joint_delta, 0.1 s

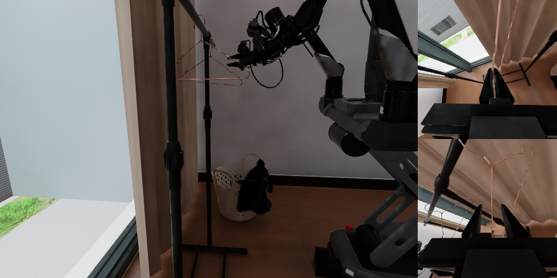R joints -4 125 -51 -68 25 46, 531 -296 437, 93 35 -12, 17 -70 -69, 39. L joints -30 112 -50 -30 32 8, 431 180 400, 86 7 -51, -14 -92 -36, 4. Camera 360 1087 361, 20 -95 -24, -98 -20 -1

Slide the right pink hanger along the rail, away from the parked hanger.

R500500500500500500499 L501507500498499501496
